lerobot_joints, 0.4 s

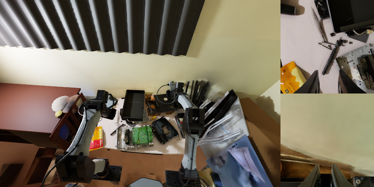R joints 1 133 110 -17 -14 -11, 630 -192 116, 74 26 -62, 32 -95 -1, 15. L joints 2 74 74 -67 6 13, 291 238 206, 40 -10 -91, -21 -98 1, 24. Camera -103 31 853, 68 3 -73, 7 -100 2
{"right_j1.pos": 1.2, "right_j2.pos": 132.7, "right_j3.pos": 109.8, "right_j4.pos": -16.9, "right_j5.pos": -14.2, "right_j6.pos": -10.8, "right_grip.pos": 16, "left_j1.pos": 2.3, "left_j2.pos": 74.4, "left_j3.pos": 74.5, "left_j4.pos": -66.6, "left_j5.pos": 6.4, "left_j6.pos": 13.1, "left_grip.pos": 25}

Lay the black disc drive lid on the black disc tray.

{"right_j1.pos": 0.1, "right_j2.pos": 114.0, "right_j3.pos": 88.5, "right_j4.pos": -13.0, "right_j5.pos": -20.3, "right_j6.pos": -14.2, "right_grip.pos": 13, "left_j1.pos": 2.3, "left_j2.pos": 74.4, "left_j3.pos": 74.5, "left_j4.pos": -66.6, "left_j5.pos": 6.4, "left_j6.pos": 13.1, "left_grip.pos": 24}
